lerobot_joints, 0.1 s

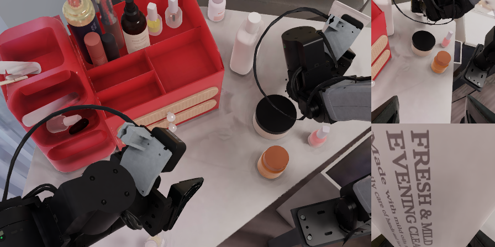R joints 11 90 26 23 50 35, 339 -374 68, 63 -66 -41, -73 -68 -3, 54. L joints -75 57 53 -29 -7 -20, 105 -2 244, 33 -77 -55, -82 -52 23, 60. Camera -39 24 829, 34 -8 -94, -23 -97 0
{"right_j1.pos": 11.2, "right_j2.pos": 89.6, "right_j3.pos": 26.1, "right_j4.pos": 23.0, "right_j5.pos": 50.3, "right_j6.pos": 35.0, "right_grip.pos": 55, "left_j1.pos": -74.7, "left_j2.pos": 57.4, "left_j3.pos": 52.9, "left_j4.pos": -28.8, "left_j5.pos": -6.9, "left_j6.pos": -20.5, "left_grip.pos": 61}

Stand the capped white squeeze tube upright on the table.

{"right_j1.pos": 11.6, "right_j2.pos": 91.4, "right_j3.pos": 24.8, "right_j4.pos": 25.7, "right_j5.pos": 51.8, "right_j6.pos": 34.4, "right_grip.pos": 13, "left_j1.pos": -74.7, "left_j2.pos": 57.4, "left_j3.pos": 52.9, "left_j4.pos": -28.8, "left_j5.pos": -6.9, "left_j6.pos": -20.5, "left_grip.pos": 62}
